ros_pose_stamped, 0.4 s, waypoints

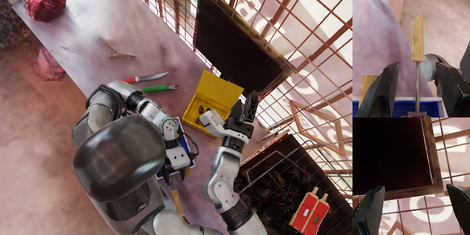R 343 -31 284, 86 51 -4, 16 -18 97, 65. L 92 -64 88, -45 -76 -47, -89 38 25, 40. Camera 89 -77 867, 16 20 -97, 78 -63 0
right_pose: {position: {x: 0.3428, y: -0.0310, z: 0.2842}, orientation: {x: 0.429, y: 0.580, z: 0.639, w: 0.267}}
right_gripper: {position: 0.0654}
left_pose: {position: {x: 0.0921, y: -0.0643, z: 0.0882}, orientation: {x: 0.525, y: -0.678, z: 0.187, w: 0.479}}
left_gripper: {position: 0.0397}

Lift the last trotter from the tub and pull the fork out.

right_pose: {position: {x: 0.3365, y: -0.0012, z: 0.2906}, orientation: {x: 0.277, y: 0.650, z: 0.631, w: 0.320}}
right_gripper: {position: 0.0646}
left_pose: {position: {x: 0.0901, y: -0.0661, z: 0.0870}, orientation: {x: 0.519, y: -0.686, z: 0.183, w: 0.476}}
left_gripper: {position: 0.0398}
